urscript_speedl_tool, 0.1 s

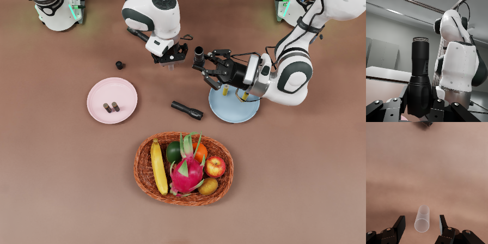R -67 999 604, 0 100 0, -98 0 -18, 57. L 34 775 471, -94 -24 25, 29 -17 94, 38. Camera 1050, -2 94 33, 100 2 0

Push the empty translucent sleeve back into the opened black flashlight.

speedl(in_tool([-0.003, 0.004, 0.000, 0.00, 0.00, 0.00]), a=5) # right
rq_move(91) # right
speedl(in_tool([0.000, 0.000, 0.000, 0.00, 0.00, 0.00]), a=5) # left
rq_move(255) # left
